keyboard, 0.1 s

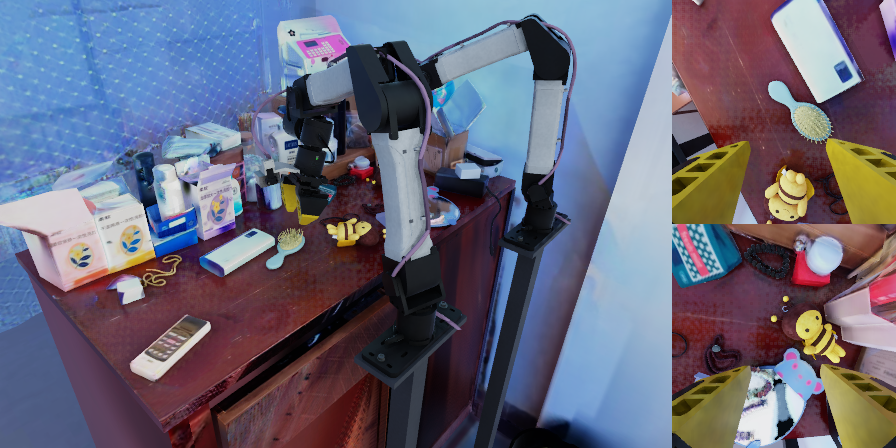R 150 471 1129, -17 94 30, 57 -16 81, 71. L -78 467 858, -25 94 -24, -40 12 91, 76. Camera 564, 0 50 87, 100 0 0

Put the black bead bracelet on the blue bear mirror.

R> a5 f1 s1 e1 j1 L> a7 f1 s5 q1 j1
